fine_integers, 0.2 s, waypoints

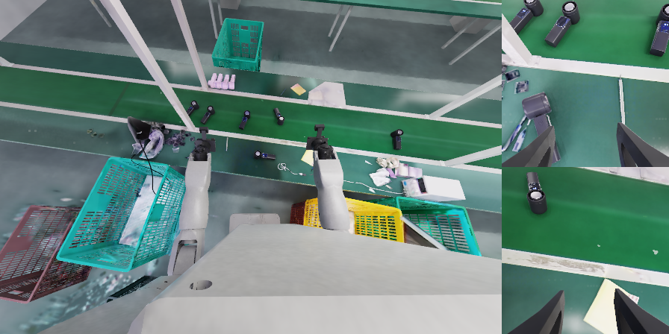R 589 -313 278, 76 -12 -64, -4 -99 14, 39. L 591 303 252, 77 7 -63, 2 -100 -9, 49. Base. Camera 162 58 998, 33 -1 -94, 0 -100 1
58949,-31283,27818,27250,260,12500,3927,59145,30309,25164,-27605,282,-12975,4911,0,0,0

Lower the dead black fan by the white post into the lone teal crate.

58194,-31483,26338,27564,-522,12117,3025,58934,31471,22452,-28046,-782,-12732,5288,0,0,0
